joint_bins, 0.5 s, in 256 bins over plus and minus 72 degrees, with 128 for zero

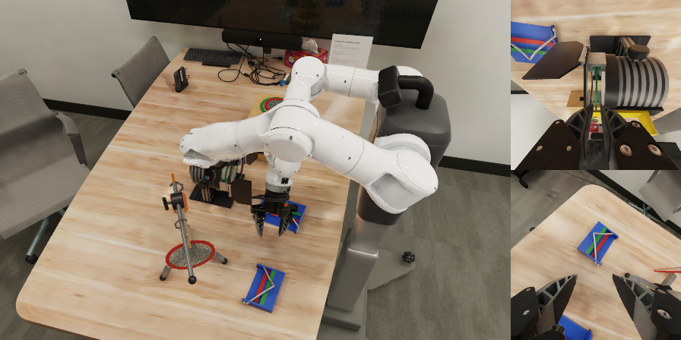R joints 1 -86 -17 -94 48 39 28, 302 205 136, 0 43 -90, 86 45 21, 61. L joints -28 -85 75 -64 71 11 57, 515 11 209, -1 -61 -79, 100 -1 -1, 11. Camera 182 810 1042, 19 -67 -71, -96 -27 0

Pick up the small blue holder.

83 102 151 155 159 162 70 192 128 128 128 128 128 128 128 32
